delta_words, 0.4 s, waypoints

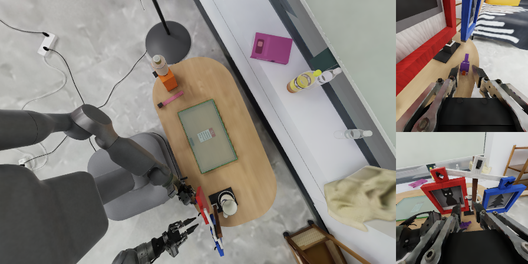R -13 659 -371, 87 37 33, 36 1 -93, 29. L -6 810 -341, 60 50 -62, -72 -1 -70, 31. Camera 841, 0 100 6, 100 0 0

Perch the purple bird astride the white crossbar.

R down 1 tipaway 1 open 1 L down 1 away 1 tipaway 0 close 4
